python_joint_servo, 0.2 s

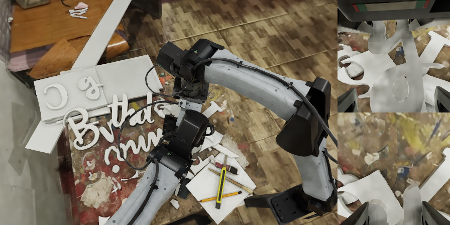R joints 31 132 123 -76 11 63, 417 -95 103, 17 -12 -98, -53 -85 1, 50. L joints -51 105 66 -4 -14 -12, 338 -48 108, 63 -40 -66, -55 -84 -1, 76. Camera 131 88 695, 39 -15 -91, -35 -94 0
right.servo_j([0.548, 2.303, 2.144, -1.331, 0.189, 1.098])
right.gripper.move(0.050)
left.servo_j([-0.892, 1.839, 1.156, -0.068, -0.239, -0.207])
left.gripper.move(0.076)

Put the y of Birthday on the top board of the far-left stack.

right.gripper.move(0.045)
left.servo_j([-0.893, 1.854, 1.157, -0.068, -0.242, -0.217])
